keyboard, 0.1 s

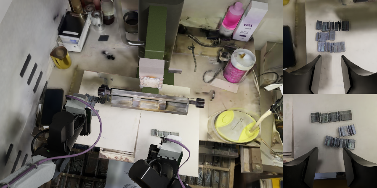R 85 847 181, 14 55 82, 98 4 -20, 48. L -187 853 321, 19 48 85, 98 1 -22, 37. Camera 901, 2 90 43, 100 -2 0

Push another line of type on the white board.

R> f2 s1
